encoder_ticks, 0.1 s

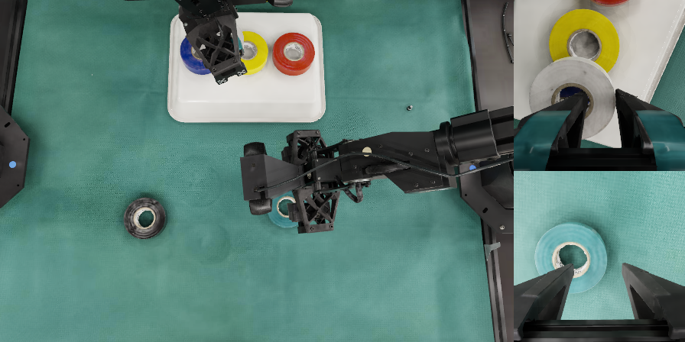R joints 6 11 30 0 33 -1, -39 -74 47, -2 26 -97, 99 11 1, 39. L joints 22 16 7 0 53 2, 173 36 108, 8 -23 -97, -94 -35 0, 25. Camera -131 3 678, 19 -3 -98, 1 -100 3
2115,2173,2388,2045,2427,2039,39,2296,2231,2123,2043,2652,2065,25

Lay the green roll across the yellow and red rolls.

2115,2174,2388,2046,2427,2041,40,2300,2244,2109,2049,2645,2055,8
